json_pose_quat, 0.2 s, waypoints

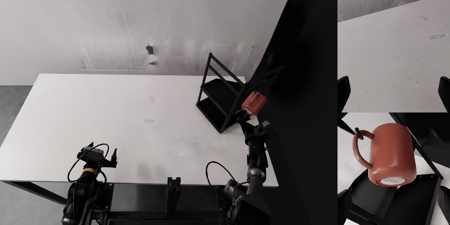R 286 -383 224, 94 -25 -21, -33 -72 -61, 100. L 173 280 145, 92 -9 -38, -17 -97 -19, 100. Camera -181 -2 951, 57 -1 -82, 1 -100 2
{"right": {"position": [0.286, -0.383, 0.224], "rotation": [0.130, -0.694, 0.352, -0.614], "gripper": 0.100}, "left": {"position": [0.173, 0.280, 0.145], "rotation": [0.032, -0.822, 0.128, -0.554], "gripper": 0.100}}

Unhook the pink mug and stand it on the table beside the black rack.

{"right": {"position": [0.312, -0.389, 0.220], "rotation": [0.130, -0.691, 0.349, -0.620]}}
